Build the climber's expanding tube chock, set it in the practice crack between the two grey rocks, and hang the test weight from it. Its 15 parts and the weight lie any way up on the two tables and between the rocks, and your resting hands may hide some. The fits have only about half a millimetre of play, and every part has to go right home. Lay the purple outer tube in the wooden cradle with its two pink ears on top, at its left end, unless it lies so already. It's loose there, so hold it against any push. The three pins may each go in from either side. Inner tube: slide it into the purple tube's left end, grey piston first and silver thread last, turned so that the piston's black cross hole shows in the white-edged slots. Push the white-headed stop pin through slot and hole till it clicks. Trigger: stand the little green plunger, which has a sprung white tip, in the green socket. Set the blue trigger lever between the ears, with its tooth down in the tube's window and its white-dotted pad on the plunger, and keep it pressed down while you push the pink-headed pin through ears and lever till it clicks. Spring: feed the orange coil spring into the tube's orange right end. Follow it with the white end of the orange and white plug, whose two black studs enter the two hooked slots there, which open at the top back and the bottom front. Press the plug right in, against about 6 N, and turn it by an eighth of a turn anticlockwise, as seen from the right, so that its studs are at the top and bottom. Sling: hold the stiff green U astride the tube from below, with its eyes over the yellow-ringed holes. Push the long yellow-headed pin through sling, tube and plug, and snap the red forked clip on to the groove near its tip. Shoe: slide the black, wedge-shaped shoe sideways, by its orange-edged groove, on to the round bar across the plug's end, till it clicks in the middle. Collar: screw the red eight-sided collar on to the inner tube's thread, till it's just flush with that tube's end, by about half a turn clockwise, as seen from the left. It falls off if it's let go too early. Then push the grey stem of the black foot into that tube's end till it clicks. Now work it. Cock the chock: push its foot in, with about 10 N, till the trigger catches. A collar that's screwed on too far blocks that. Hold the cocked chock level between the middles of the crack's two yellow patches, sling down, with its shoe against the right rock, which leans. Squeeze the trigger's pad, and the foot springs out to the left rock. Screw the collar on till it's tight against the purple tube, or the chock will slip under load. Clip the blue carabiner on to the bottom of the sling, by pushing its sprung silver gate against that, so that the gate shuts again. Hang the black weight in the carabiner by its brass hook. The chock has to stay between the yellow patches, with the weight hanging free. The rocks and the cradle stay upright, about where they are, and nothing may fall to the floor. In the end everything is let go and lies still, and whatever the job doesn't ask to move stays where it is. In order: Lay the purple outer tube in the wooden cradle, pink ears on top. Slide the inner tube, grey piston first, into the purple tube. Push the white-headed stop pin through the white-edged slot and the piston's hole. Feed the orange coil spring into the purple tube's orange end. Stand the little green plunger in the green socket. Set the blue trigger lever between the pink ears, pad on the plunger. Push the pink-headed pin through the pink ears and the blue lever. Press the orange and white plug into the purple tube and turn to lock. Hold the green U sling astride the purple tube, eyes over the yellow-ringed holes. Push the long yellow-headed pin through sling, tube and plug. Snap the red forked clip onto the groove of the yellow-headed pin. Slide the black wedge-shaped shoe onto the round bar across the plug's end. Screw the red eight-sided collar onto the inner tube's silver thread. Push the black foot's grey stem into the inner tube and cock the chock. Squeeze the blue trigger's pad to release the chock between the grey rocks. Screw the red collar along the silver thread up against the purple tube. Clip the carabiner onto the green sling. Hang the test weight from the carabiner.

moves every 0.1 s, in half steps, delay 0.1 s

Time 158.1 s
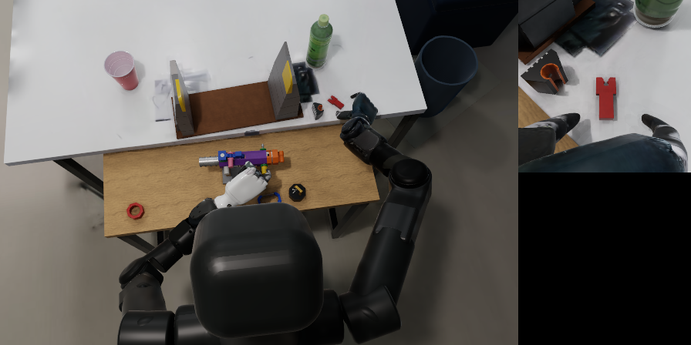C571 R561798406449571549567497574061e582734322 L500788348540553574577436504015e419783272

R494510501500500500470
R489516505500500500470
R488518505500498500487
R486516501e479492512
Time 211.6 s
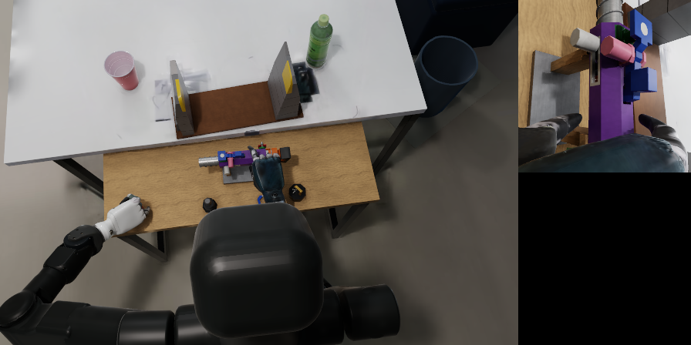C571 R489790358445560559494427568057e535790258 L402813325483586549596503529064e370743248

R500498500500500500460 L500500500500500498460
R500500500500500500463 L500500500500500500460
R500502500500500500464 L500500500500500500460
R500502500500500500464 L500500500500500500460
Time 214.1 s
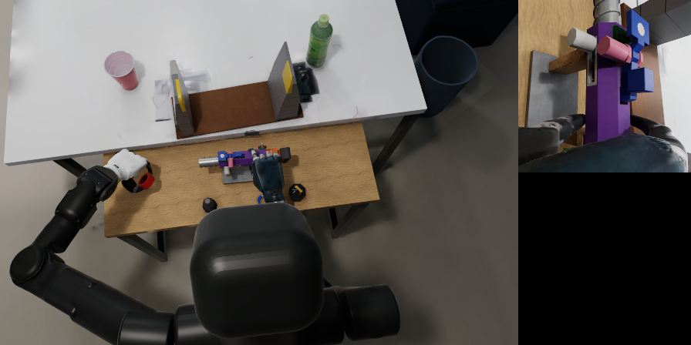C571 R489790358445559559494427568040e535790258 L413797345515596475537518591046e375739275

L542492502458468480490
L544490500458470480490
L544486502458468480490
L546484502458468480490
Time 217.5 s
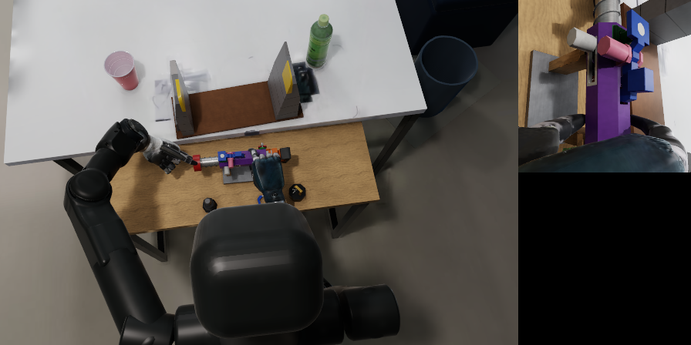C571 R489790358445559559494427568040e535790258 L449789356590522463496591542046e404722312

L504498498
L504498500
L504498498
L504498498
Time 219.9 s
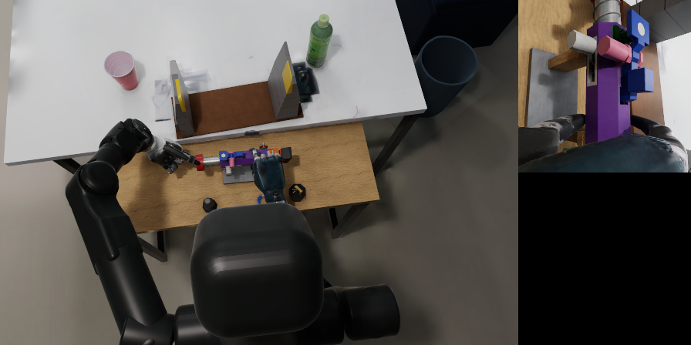C571 R489790358446559560495427568040e535790258 L451789356590523463495590542046e408717315

L506498501
L504498500
hold
hold
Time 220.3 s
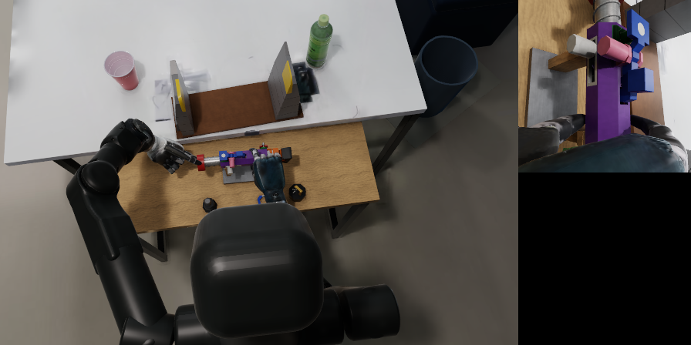C571 R489790358446559560495427568040e535790258 L452789356590522462495591542046e407717314

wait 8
L496498500518500502490
L490498499536502503490
L488494497550500505490
L490496495558500507490
L497496490560502505490
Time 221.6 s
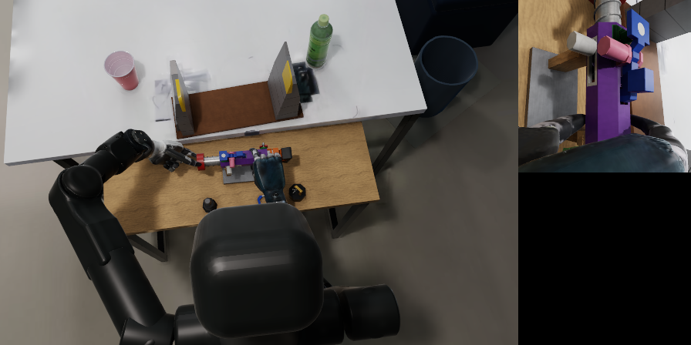C571 R489790358446559560495427568040e535790258 L452789357589534469494575565046e400713310

L497498490562502506490
L497502488562500506490
L497504488560502505490
L499504488560502505490
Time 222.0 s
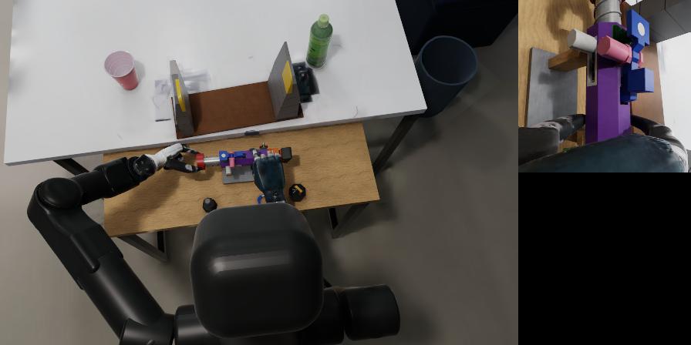C571 R489790358446559560495427568040e535790258 L452788356586549487492539592046e391713304

L499506488560502505490
L501508486560502505490
L501510488560502505490
L501510490562502508490
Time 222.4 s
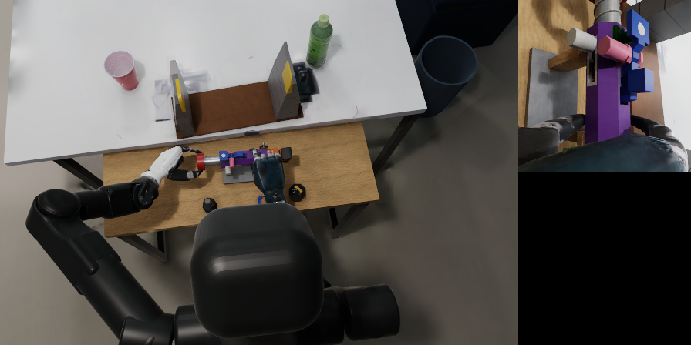C571 R489790358446559560495427568040e535790258 L452788356584554509492496600046e388721299

L501512492562502508490e497584472
L503512492562502508490e499594464
L501512492562500506490
L499512492562500506490
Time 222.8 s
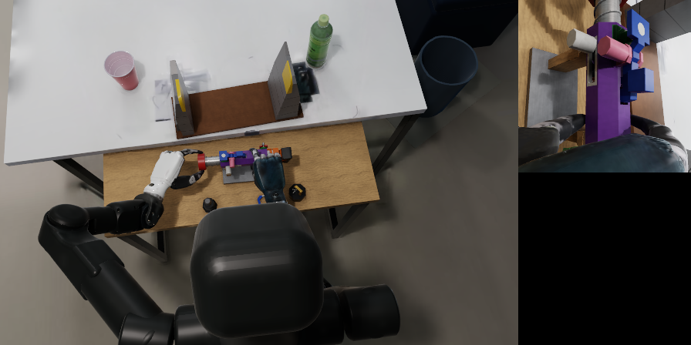C571 R489790358446559560495427568040e535790258 L453788355582549531495453588046e388736295

L501512492564502508490e520598460
L503512492554502507490e515600443
L499512492542500502490
L491510491522500500490
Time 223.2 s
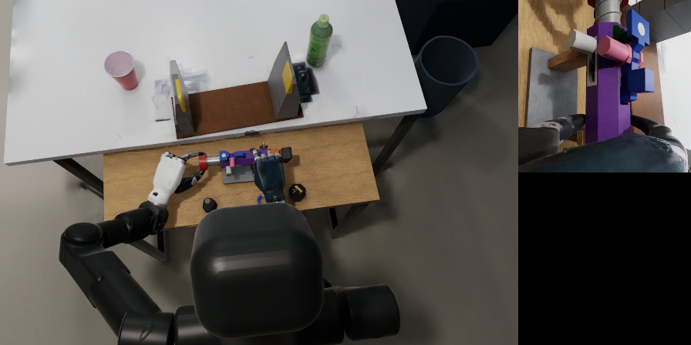C571 R490790358446559560495427568040e535790258 L453788355581537546499422563046e392752288

L485510491506498501490
L489506491e492514477
L491506493503500506490e494512479
L491506493
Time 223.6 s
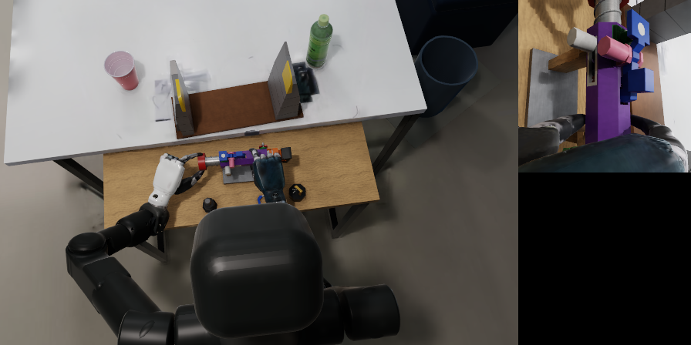C571 R489790358445559560495427568040e535790258 L453788354581532549497419559046e393758284

L493506493
L493504493503502506490
L493504493503502506490
R504500502 L494506495
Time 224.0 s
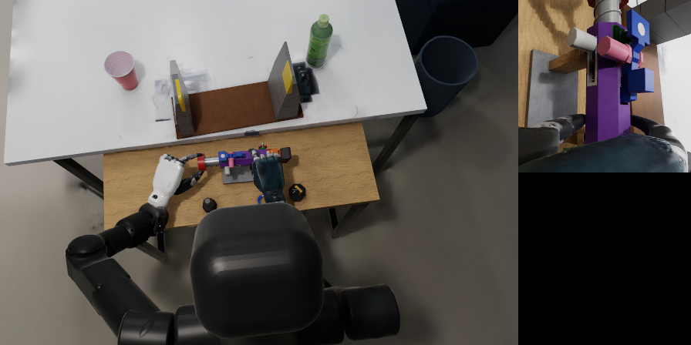C571 R489790358445559559495427568040e535790258 L452788354581533549498419558046e393759283

R504500502 L494506497
R504500502 L496502498
R504500502 L496502498
R504500502
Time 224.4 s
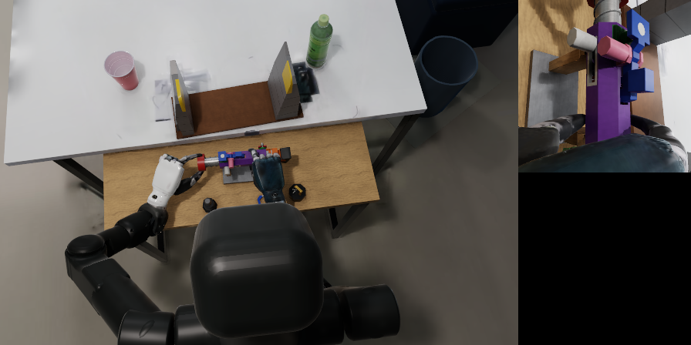C571 R489790358445559559494427568040e535790258 L452788354581533549499418557046e392758283

R504500502
hold
R504500500 L500502498498500500530
L498504498498500500530
L498506498498500500520
L500504500500500500505e499510488
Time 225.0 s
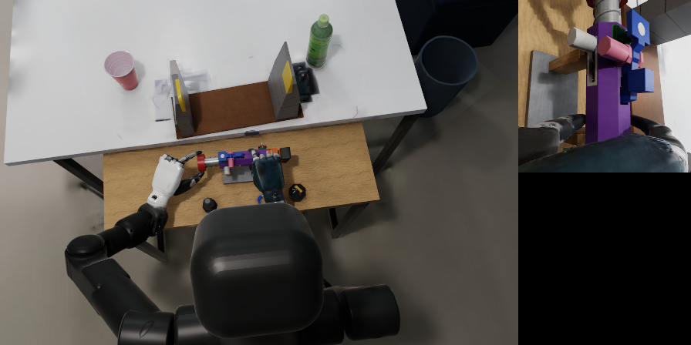C571 R489790358445559559494427568040e535790258 L452788354581533548499418558064e392758282

L500498502478498498500e480496478
L493496505454494496500
L494486501436496492500
L494486501426498491500
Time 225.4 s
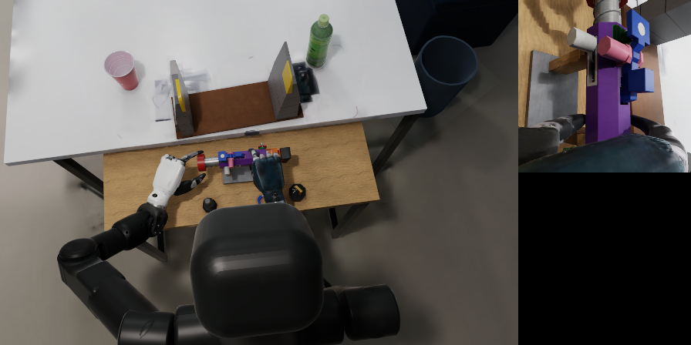C571 R489790358445559559494427568040e535790258 L453790354581542540497434575065e388755280

L500476502425498489500
L500476504424498491500e474434518
L501476506424500491500e486436527
L499474512424498491500
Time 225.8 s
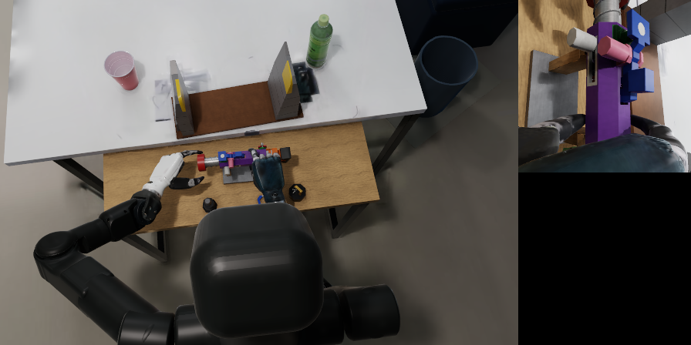C571 R489790358445559559494427568040e535790258 L452791353584553513493487599065e382743283

L501476512424498491500
L505476514424500491500
L502480518438500494500
L506482521452498496500e535448557
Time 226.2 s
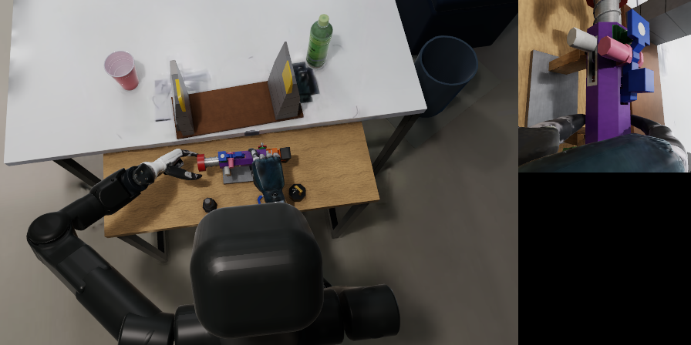C571 R489790358445559559494427568040e535790258 L451789353587547484493543590065e384732291

L505490512474498498500e523464536
L501494508
L504494502
hold
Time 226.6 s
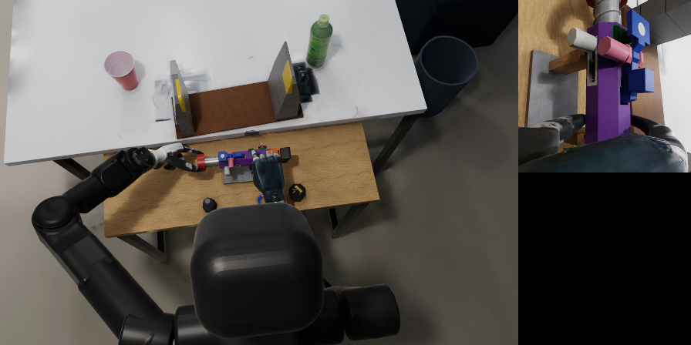C571 R489790358445559559494427568040e535790258 L452788356587543478493556582065e388726298

hold
L500502498498500498460
L500500498498500498460
L500500500500500500460
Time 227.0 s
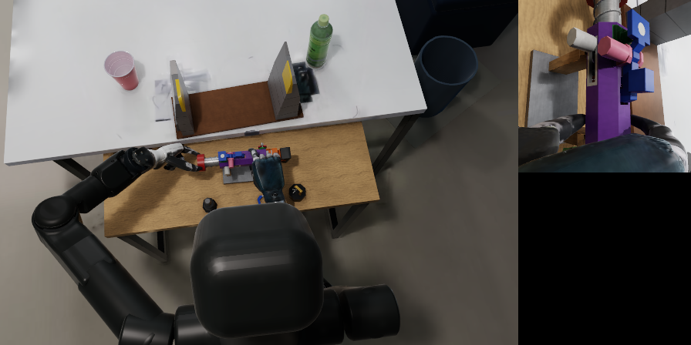C571 R489790358445559559494427568040e535790258 L452788356587543478493557582048e388726298

L502500498500500498460
L502500500500500498460
L502500500500500500460
hold
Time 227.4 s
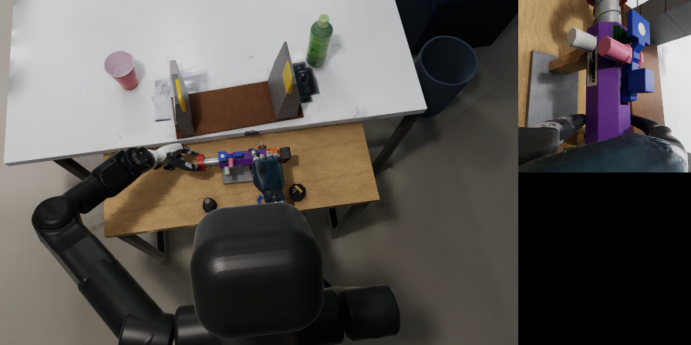C571 R489790358445559559494427568040e535790258 L452788356588543478493557582047e387727297

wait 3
L502498500518500502490
L506496501536502501490
L507500493550502503490
L505502492560502503490e479516468
L507504489562502504490e484522472
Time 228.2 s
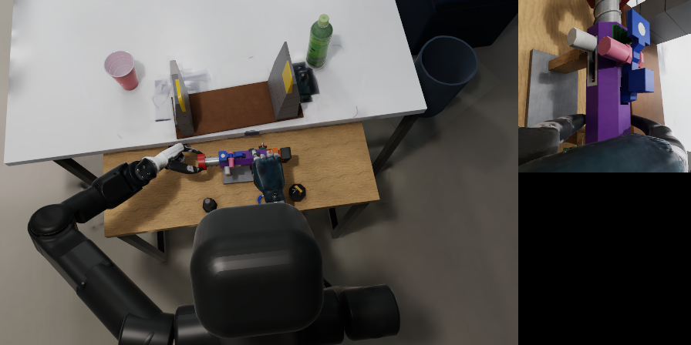C571 R489790358445559560495427568040e535790258 L453788356586550490492531595047e384730293

L507508487560504507490
L507508489560502505490
L505510490560500503490
L507512491558502503490
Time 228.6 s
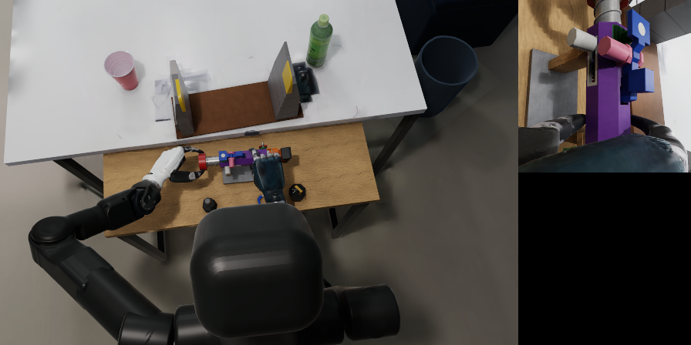C571 R489790358445559560495427568040e535790258 L453787355583554514494485599047e383736288

L507514491558502505490
L505514492550500505490
L505514492538500501490
L501512494520502502490
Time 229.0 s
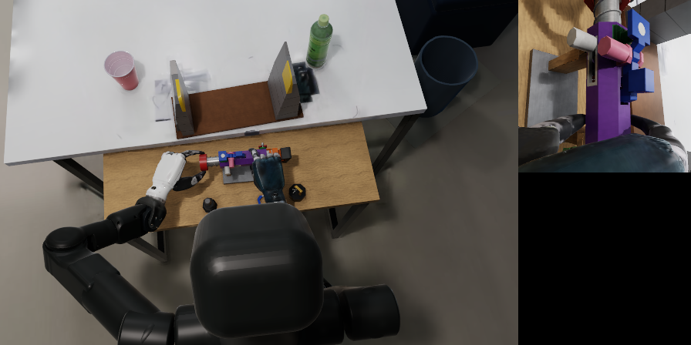C571 R489790358445559559495427568040e535790258 L454787354582547533496447585047e385746285

L494508495
L494502499e497508488
Le497508490
L498504498
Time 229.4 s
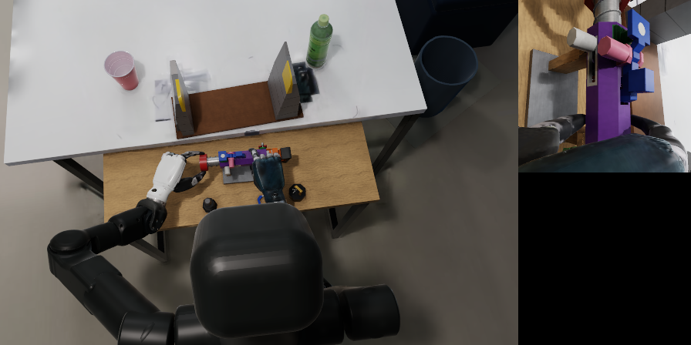C571 R489790358445559559495427568040e535790258 L454787354582545536496442581047e386749284

hold
hold
hold
L500502498500500500529
L500502498500500500529
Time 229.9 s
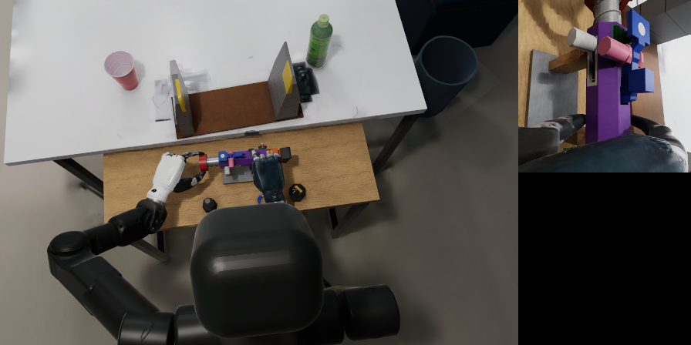C571 R489790358445559559495427568040e535790258 L454787354582545536496442581047e386750283

L500500500500500500520
L500498500500500500506
hold
hold
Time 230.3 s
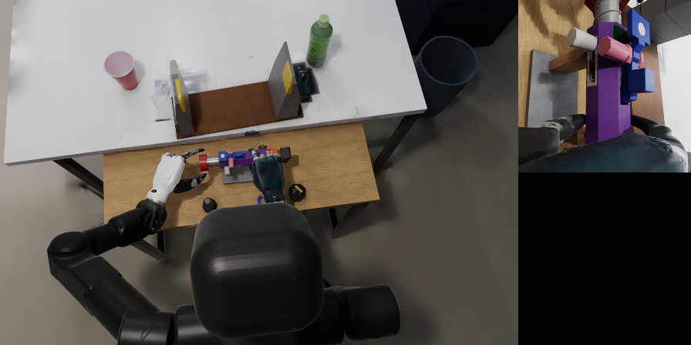C571 R489790358445559559495427568040e535790258 L454788354582545536496442581065e386750283

hold
hold
L502500500
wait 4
L477500492498500502500
L451500486494502503500
L422492471489504507500
L410486456485506509500
L421488441477508512500
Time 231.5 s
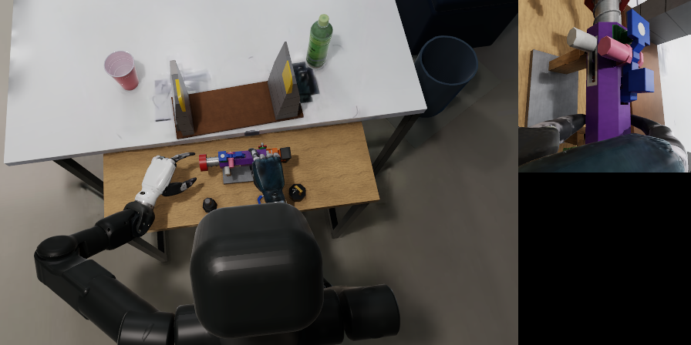C571 R489790358445559559494427568040e535790258 L445787349582548530500447585065e380744279

L438492434468508515500
L476508438464508517500
L501520446462508519500e483462484
L540536459465510515500e503494510
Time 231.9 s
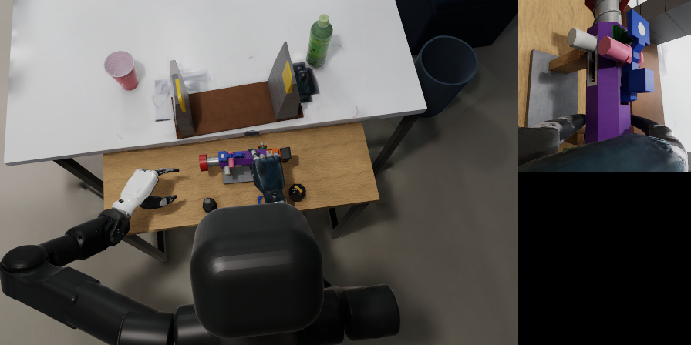C571 R489790358445559559494427568040e535790258 L436789337577563512510469595065e372731273

L563544472469510511500
L578552483473510510500
L584556485477510508500
L567544490486508505500
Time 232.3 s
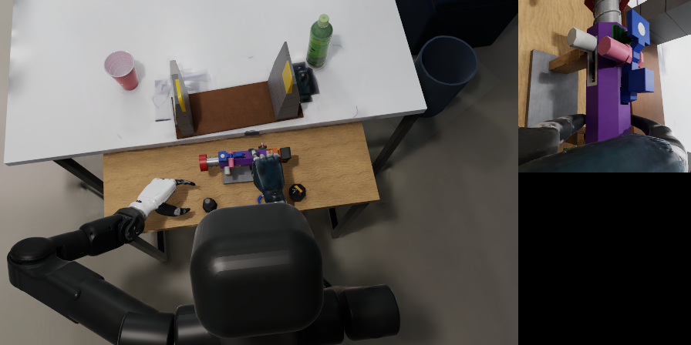C571 R489790358445559559494427568040e535790258 L446799332570571494517492598065e375733277

L553532493492506501500
L526516498
L508506501
hold
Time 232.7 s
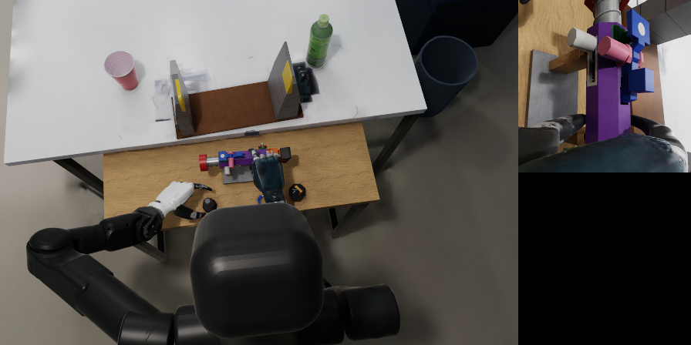C571 R489790358445559559494427568040e535790258 L455804330569571487521497598066e380738283

hold
hold
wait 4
L504508498500502500484
L506516497500502500484
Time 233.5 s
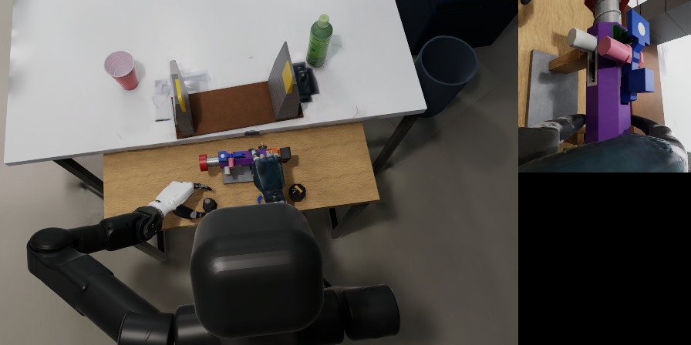C571 R489790358445559559494427568040e535790258 L455805331569571487521498598064e380739283

L509518495500500500493
L509512495
L509512495
L506514499
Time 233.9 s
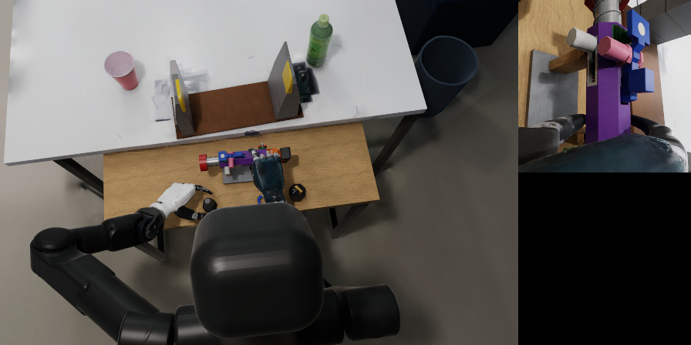C571 R489790358445559559494427568040e535790258 L456807330569571486521498598056e381740284

L508516497
L508514497
L506508499
L502502498e503498506
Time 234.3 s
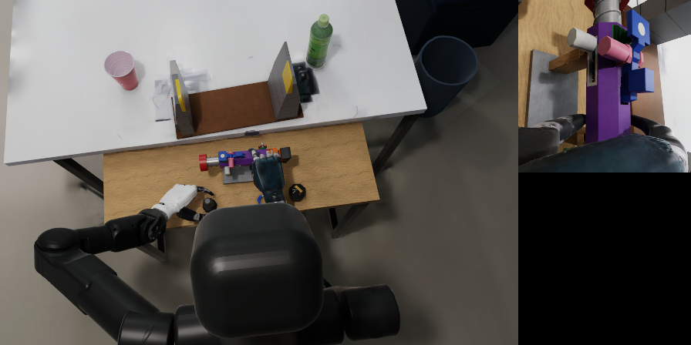C571 R489790358445559559494427568040e535790258 L457810330569571486521499598056e382742284

hold
hold
L504496502
hold
